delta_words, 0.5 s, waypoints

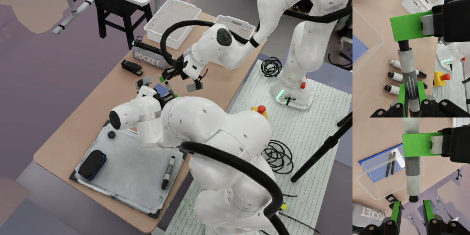R -44 974 806, -62 78 10, -65 -44 -62, 36. L -12 1017 729, 58 52 63, 68 -73 -3, 19. Camera 1151, 0 85 53, 100 0 0

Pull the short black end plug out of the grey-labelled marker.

R right 4 down 3 near 12 tipaway 0 close 36 L right 0 close 19
